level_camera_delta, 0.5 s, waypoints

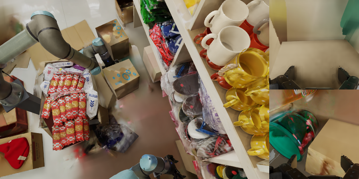R 270 1139 -119, 69 71 -17, -27 46 84, 88. L -164 1370 600, 35 84 -42, 88 -14 45, 88. Camera 1087, 0 95 31, 100 0 0

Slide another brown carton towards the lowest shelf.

R500500500 L498509471495487511500
